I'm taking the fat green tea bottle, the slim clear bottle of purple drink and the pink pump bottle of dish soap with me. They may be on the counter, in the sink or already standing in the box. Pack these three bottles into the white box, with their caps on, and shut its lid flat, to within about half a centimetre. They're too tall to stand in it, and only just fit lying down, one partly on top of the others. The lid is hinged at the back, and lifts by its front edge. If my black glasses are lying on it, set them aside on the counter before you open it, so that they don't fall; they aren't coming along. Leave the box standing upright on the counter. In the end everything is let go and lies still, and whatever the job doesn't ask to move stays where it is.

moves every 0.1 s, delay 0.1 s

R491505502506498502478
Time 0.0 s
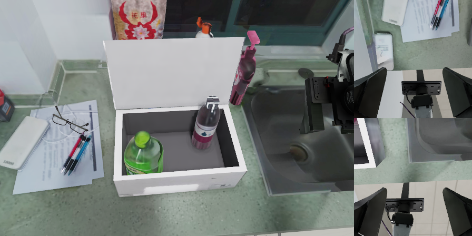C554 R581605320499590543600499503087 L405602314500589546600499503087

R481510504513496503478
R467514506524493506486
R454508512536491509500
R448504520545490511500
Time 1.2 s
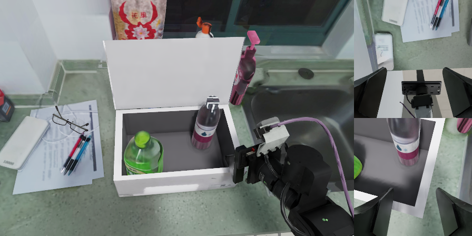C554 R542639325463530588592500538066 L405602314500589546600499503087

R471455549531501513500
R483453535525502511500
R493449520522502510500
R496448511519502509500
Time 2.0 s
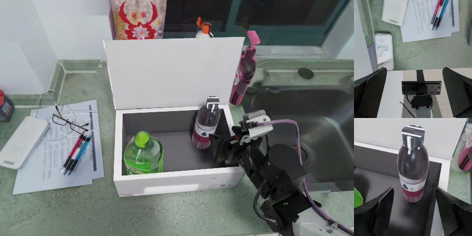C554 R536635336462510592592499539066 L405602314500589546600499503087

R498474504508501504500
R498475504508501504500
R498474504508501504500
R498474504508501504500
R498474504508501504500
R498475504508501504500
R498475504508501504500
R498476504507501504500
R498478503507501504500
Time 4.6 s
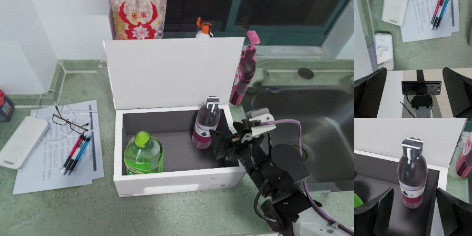C554 R535631337462505592593499538065 L405602314500589546600499503087

R499491501
R499492501
R499493501
R499493501
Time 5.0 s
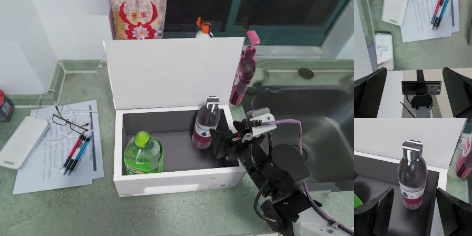C554 R535630337462504592593499538065 L405602314500589546600499503087

R499493501
R499493501
R499493500
R495490508
R490487516
R486489524
R486497527
R488503526
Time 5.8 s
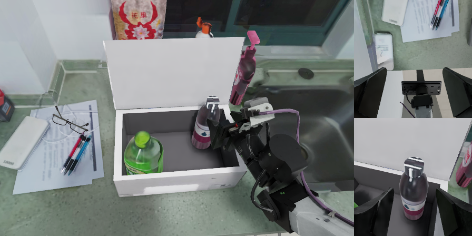C554 R532626342462501592592499538065 L405602314500589546600499503087

R488504526
R489503525
R490503524
R494503515
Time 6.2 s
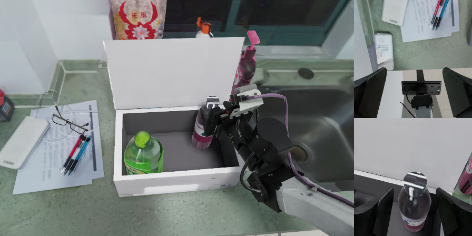C554 R528626351462502592592499538065 L405602314500589546600499503087

R497503508
R499504504
R499504503
R500505503
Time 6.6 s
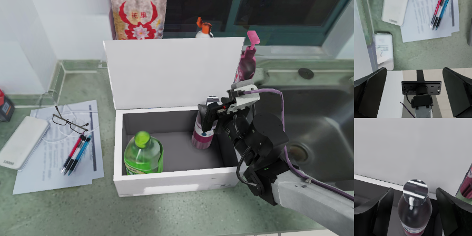C554 R528625353462501592592499538065 L405602314500589546600499503087

R500505503
R500505503
R500505503
R500505503
R499505503
R500505503
R500504502
R500503501
R500503501
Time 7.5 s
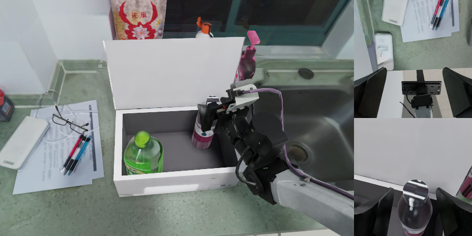C554 R528626353462501592592499538065 L405602314500589546600499503087

R500503501
R500503501
R500503501
R500503501
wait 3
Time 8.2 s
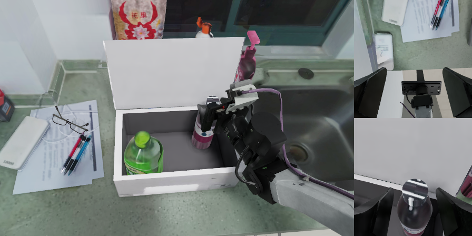C554 R528627354462502593593500538065 L405602314500589546600499503087

hold
R500500500499500500460
R500500500499500500460
R500500500499500500460
R500500500499500500461
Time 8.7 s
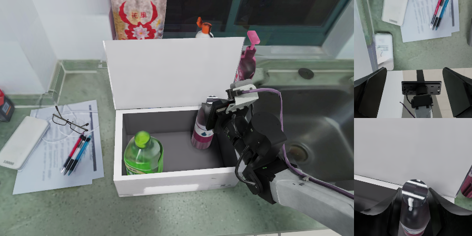C554 R528627354462502593593500538039 L405602314500589546600499503087

R500500500499500500461
R500501500499500500461
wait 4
R500469497506500503490
R500437494512500506490
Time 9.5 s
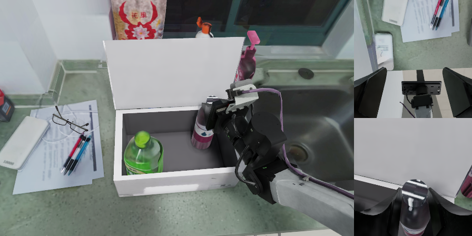C554 R528627354462502593593500538039 L405602314500589546600499503087

R502398487518500509490
R504360480525500512490
R506352479524500511490
R509368478518500508490
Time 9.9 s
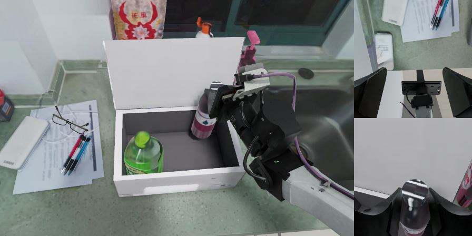C554 R527598352462488592593501538039 L405602314500589546600499503087

R517397483509502503490
R522420487503503500490
R541443495500508498490
R559455500501512498490
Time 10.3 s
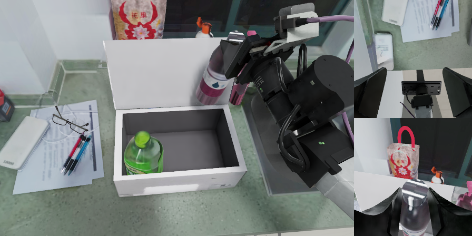C554 R532569350466480592594502535039 L405602314500589546600499503087

R570471511502514497490
R569478516503513497490
R559483527505510497490
R550486538507507497490
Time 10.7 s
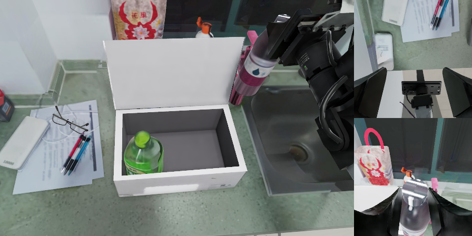C554 R557566357486485598599501514039 L405602314500589546600499503087

R542490547507504497490
R541486549510504497490
R540474548514504497490
R541464547518504497490
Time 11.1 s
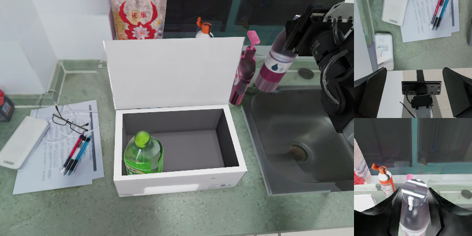C554 R572577374495494600600501505039 L405602314500589546600499503087

R542458546519505497490
R543459547519505496490
R540465549518505496490
R538470550517505496490
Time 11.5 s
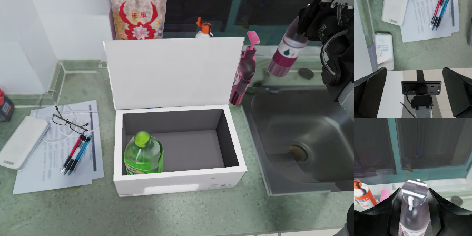C554 R587579393503492600600500497039 L405602314500589546600499503087

R530480552515505497490
R526486553515506497490
R518492554514506498490
R515496554514506498490
